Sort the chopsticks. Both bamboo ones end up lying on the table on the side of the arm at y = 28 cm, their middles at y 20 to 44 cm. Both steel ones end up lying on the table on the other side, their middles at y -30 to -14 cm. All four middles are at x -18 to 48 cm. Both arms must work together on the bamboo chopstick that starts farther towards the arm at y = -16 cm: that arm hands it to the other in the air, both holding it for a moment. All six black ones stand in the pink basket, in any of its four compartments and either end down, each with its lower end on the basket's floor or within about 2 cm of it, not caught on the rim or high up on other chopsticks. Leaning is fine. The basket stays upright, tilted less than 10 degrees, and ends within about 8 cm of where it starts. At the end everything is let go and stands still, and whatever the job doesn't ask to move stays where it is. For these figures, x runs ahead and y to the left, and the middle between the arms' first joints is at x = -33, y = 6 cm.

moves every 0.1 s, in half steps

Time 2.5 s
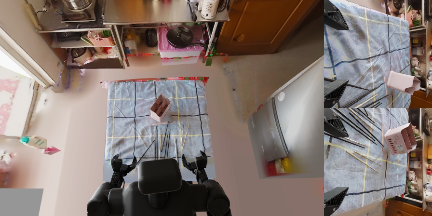C567 R548822310480558579597502522108e574751182 L442826303510560580599497490109e427752175

R498498517496506500460 L516496513500500500460
R495498531494512499460 L534492525500500500460
R490490553496518500460e499558545 L551488541500500500460e483542536
R488496557493520501460e500568559 L559490547498500499460e479552548
R484492559496516500460 L560488548500504500460
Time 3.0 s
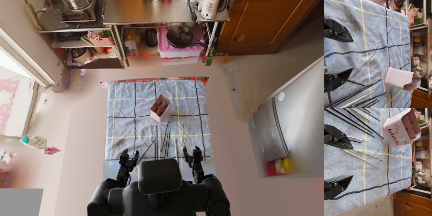C567 R547824318492565576600502509058e572761190 L452825310509561578599497490056e425760182

R485494558495516502460 L559490550498504499460
R487500554495516502466e476562566 L559494550496502500469
R490498553496516500480e486554568 L558490552497502501482e511558567
R492506548494514499490 L559490550495502502492e511558576
R489506546495514502500 L559496550492504502500
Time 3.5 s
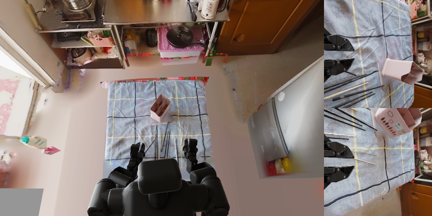C567 R545826329503570572600502494019e565774204 L466825320510566574599498489018e430774197

R489506542495514502500e476534557 L560494553495502502500
R492506536496512500500e489528555 L558498552493502501500
R496508537496510498500 L560502548490504502500e537540592
R492510532496510500500 L558498549490502502500e533534595
R491508529495510502500 L554500552489504503500
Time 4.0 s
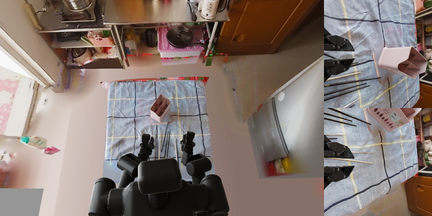C567 R544828336510573567599501484018e558781216 L480826331510573567599499487018e440784218

R492508528495510502500e500516546 L558502552487504502500
R497508526496510500500e507512542 L558502549487502502500
R499506522498508499500 L556506548485504503500
R496506520498506499500 L551510552483506507500
R495508518498506499500 L549508553484504505500
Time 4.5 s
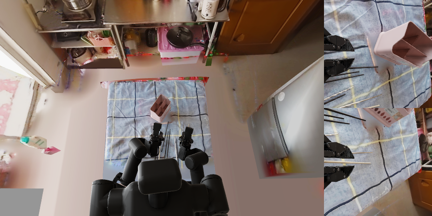C567 R543831341515576564597500476018e557783224 L495829341510583555599499484018e446785244

R497506514e520506527 L542508548486504504500
R495504509497502501500e529504522 L535508537486504504500
R502502508 L530506529488502505500e492478578
R500500509500502500500 L523506526491502504500
R500502504 L515506522494502503500
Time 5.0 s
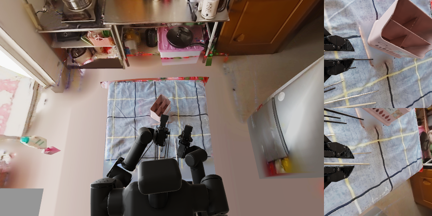C567 R543832343516577562597500475018e560784228 L503831348509589545598500482018e445781264

R498502504e534500516 L514504517495502502500
Re547498518 L509500509
R504502505 L507500508
R500500504500500500500 L510502507497500501500e482484533
R501500503e527498517 L513504509495500502500e480480541
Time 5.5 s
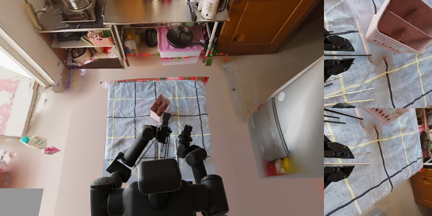C567 R542832343516577562596501474018e565784230 L506832350509590542598499481018e444778270

R499502502500502500500e542496523 L503504515495502504500
R504504502 L505504512
L505500507
Re517498511 Le493492512
Re517498511 Le492494511
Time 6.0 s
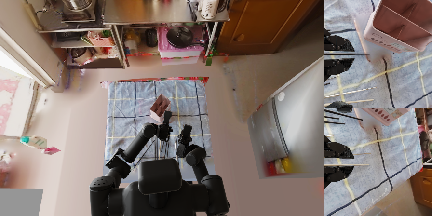C567 R542832344517576562596500474018e569783232 L507833351509591540598499480018e443776275

L495500502
hold
hold
hold
hold
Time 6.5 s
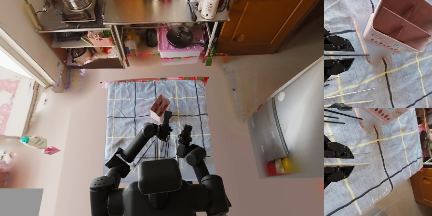C567 R542832344517576562596500473018e571783233 L507833352508591540598500480018e442775275

hold
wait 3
L502504505
L503506511
L503506515
L505504516499498502500e486480531
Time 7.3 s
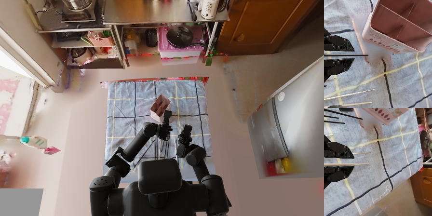C567 R542832344517577562596500473018e571783233 L507834353508592539598499481018e442774277

L506506514e482478533
L497506519
L501508514
L502508513
L503510511e490484519
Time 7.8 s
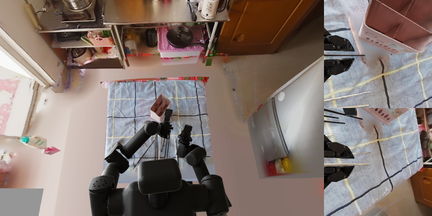C567 R542832344517577562596500473018e571783233 L508836356507592539598500481018e441771282

L504510509e486482522
L496512512
L502512510
L502512510
L504508509
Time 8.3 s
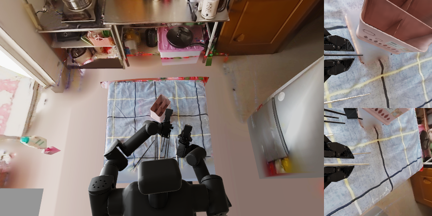C567 R542832344517577562596500473018e571783233 L508840358507592539598500481018e440769285

L503508506e493486517
L502508505e489484517
L494510506
L496510503
L499510502
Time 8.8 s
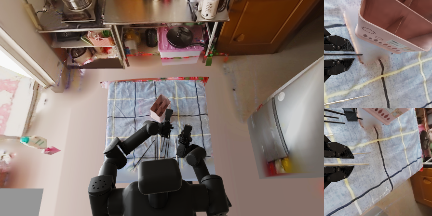C567 R542832344517577562596500473018e571783233 L508842358507592539598500481018e439767287

L499510502
L500512500e496490512
L500514500e495488513
L500500500500500500500
L500500500
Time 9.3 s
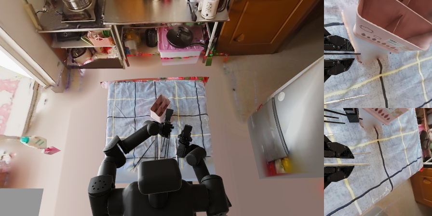C567 R542832344517577562596500473018e571783233 L509842359508591541598500482018e438765288

L500506500
hold
hold
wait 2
L501504498
L501504498500502500488
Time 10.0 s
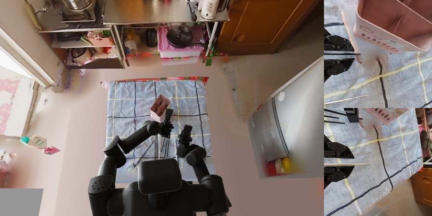C567 R542832344517577562596500473018e571783233 L509842359508591540598500482017e438765288

L501502498500502500488
L501502498500500500485
L502504496500500500492e494494506
L502504496e494494506
L499502497
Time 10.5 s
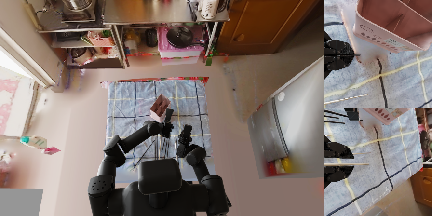C567 R542832344517577562596500473018e571783233 L510842359508591541598500482004e438764289

L499502497
L499458497
L499412497
L503424511
L504466514
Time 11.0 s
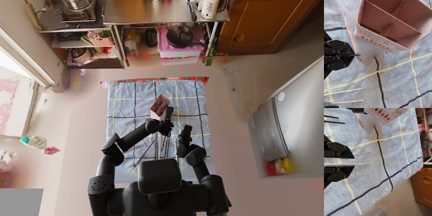C567 R542832344517577562596500473018e571783233 L509832359508591540598500481004e436763290

L498496504
L501496503
L501496503
L501496503
L501496503
L501496503
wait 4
L498482504510498498497
L494464506517498498497
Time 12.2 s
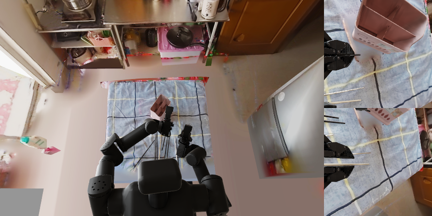C567 R542832344517577562596500473018e571783233 L509828360508589545598500483004e434764289

L490442506527496496497
L484420512534494496497
L483412516535496494497
L478410520537496495497
L471410525536494497497
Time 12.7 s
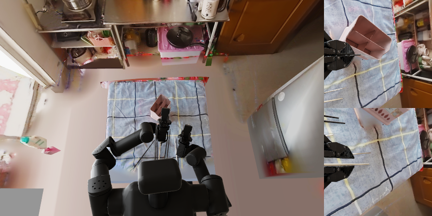C567 R542832344517577562596500473018e571783233 L504807365508571570599501488003e424766285

L471410525534494496497
L468410530535494494497
L466410529537494495497
L467412528536494497497
L470414527534494496497
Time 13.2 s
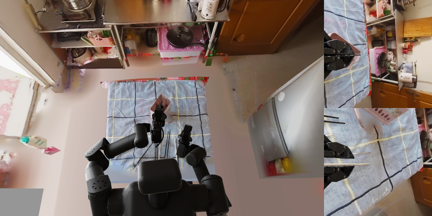C567 R542832344517577562596500473018e571783233 L496783374505544590600500494003e415765282

L469422529536494497497e482508479
L469428529536494497497e485512476
L468444526534494496497
L467446528534494496497
L470460522534494496497
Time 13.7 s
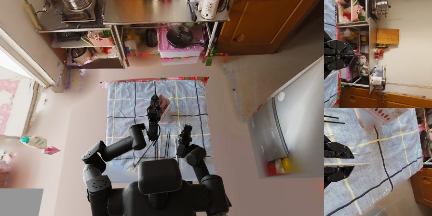C567 R542832344517577562596500473018e571783233 L487763382501511599600497500003e412766278

L475468521534494496497
L480482516533494497497
L483488516533494497497
L487498511531494496497e531528480
L491506509530494498497e539530482
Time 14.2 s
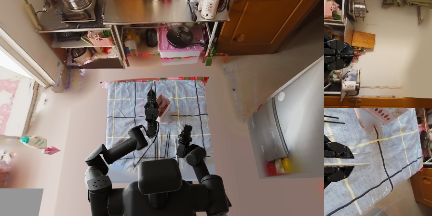C567 R542832344517577562596500473018e571783233 L483756386495478597600492503003e415770275

L493516505522496498497
L495520504512498499497
L500542500
L505566496
L506584494
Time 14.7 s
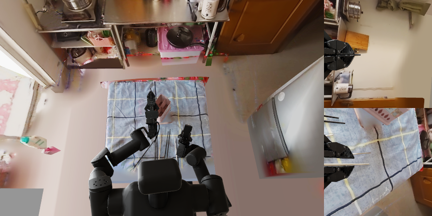C567 R542832344517577562596500473018e571783233 L482764387493470595599491504003e422773273

L507584495
L507580495
L506580494
L506582494
L505568496
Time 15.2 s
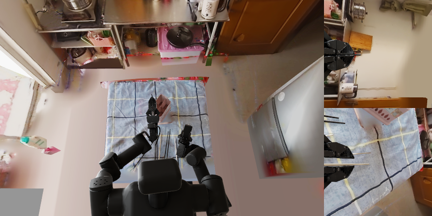C567 R542832344517577562596500473018e571783233 L482782386493470595599491504003e431777271

L505548496
L505536496
L505524496500500500522
L504514497500500500522
L504504497499500502518
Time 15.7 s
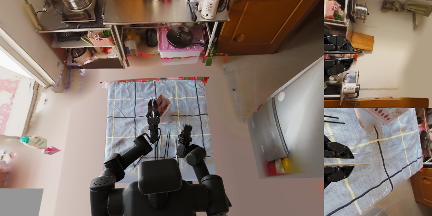C567 R542832344517577562596500473018e571783233 L483788385493470595599491505020e435777271

L503500499499500502507
L501484485497500501500e462496500
L502472471493500501500e438494492
L511440449488504501500
L514418432483504498500
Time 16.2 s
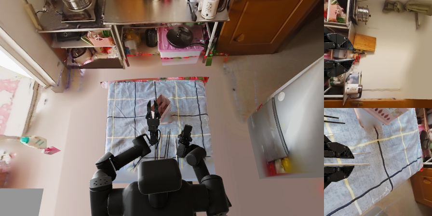C567 R542832344517577562596500473018e571783233 L483780379492477597599492506024e424776270

L510444451490504497500
L509478480
L500508496
L499508497
L501508498
L501506498
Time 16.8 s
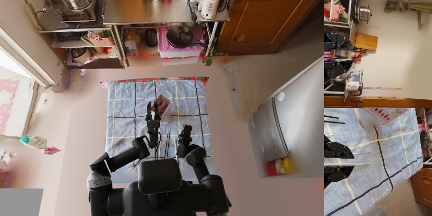C567 R542832344517577562596500473018e571783233 L484774375493479598599490505024e418775268

L501504498
hold
hold
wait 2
R502502505
R503506511
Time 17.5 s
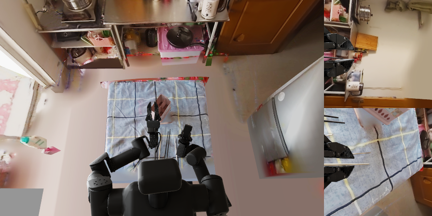C567 R542832344517577562596500473018e571783234 L484775375493479598599491505024e418775267

R504508514
R504508514e527496526
R504506514e532494529
R507508513
R503508511
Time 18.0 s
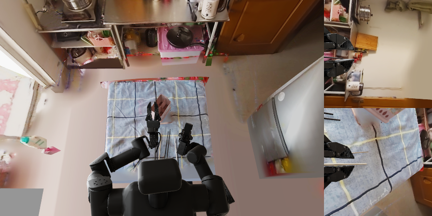C567 R544834347517577562596500473018e575782238 L484775375493479598599491505024e418775267

R502510510498502499500
R502510510e513496518
R500512509e518496517
R503512506
R499514506
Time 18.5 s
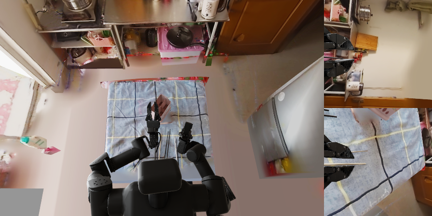C567 R544837349518577561596499472018e577782241 L484775375493479598599491505024e418775267

R501514507
R501510507
R498510504
R499510502e512496507
R498512499e514496508
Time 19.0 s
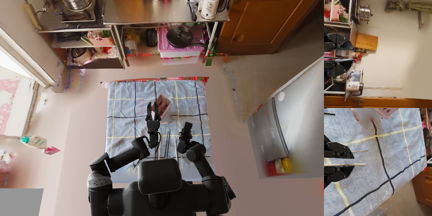C567 R544840350518577561596500472018e578782242 L484775375493479598599491505024e418775267

R500512500
R498512499
R497512501
R499516497
R500500500500500500500
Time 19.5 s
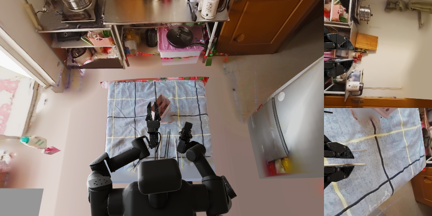C567 R545841351518576562596500472018e578781243 L484775375493479598599491505024e418775267

R500500500
R500500500
hold
hold
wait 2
R500502500
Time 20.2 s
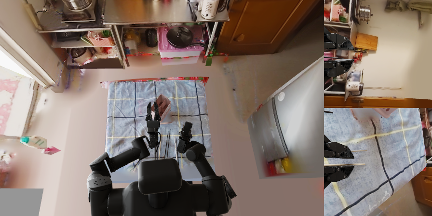C567 R545841351518576562596500472018e578781243 L484775375493479598599491505024e418775267

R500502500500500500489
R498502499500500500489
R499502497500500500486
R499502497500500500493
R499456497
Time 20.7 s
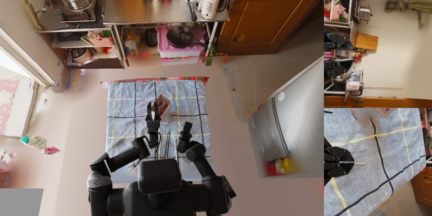C567 R544840351518577561596499472004e578781243 L484775375493479598599491505024e418775267

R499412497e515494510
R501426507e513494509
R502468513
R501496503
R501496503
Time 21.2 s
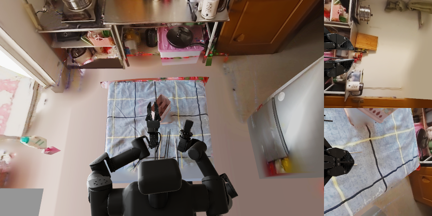C567 R544830351518576562596500472000e580781244 L484775375493479598599491505024e418775267

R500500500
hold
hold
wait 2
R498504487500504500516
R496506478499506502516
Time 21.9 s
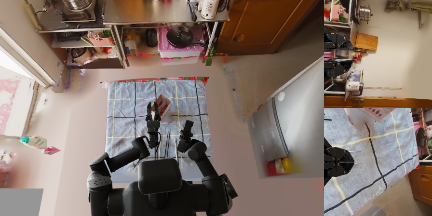C567 R545831350519576562595500470006e580781243 L484775375493479598599491505024e418775267

R494510474497504501514
R495506479500504500506
R495504484500504500500
R495506484499504502500
R496504486
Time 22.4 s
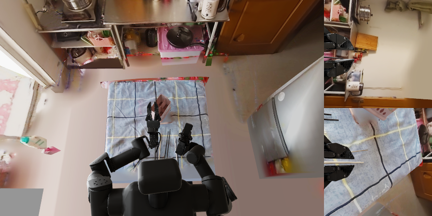C567 R544832345521577561594500467016e578781239 L484775375493479598599491505024e418775267

R495504484499504502500
R496504486
R497502494
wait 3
R500502504
R502504510
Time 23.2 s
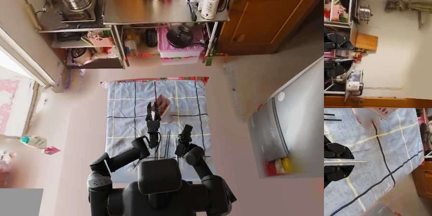C567 R544834344522577560594500466016e578782238 L484775375493479598599491505024e418775267

R504508514
R505506516
R506506514
R506506514
R504508514501502498500
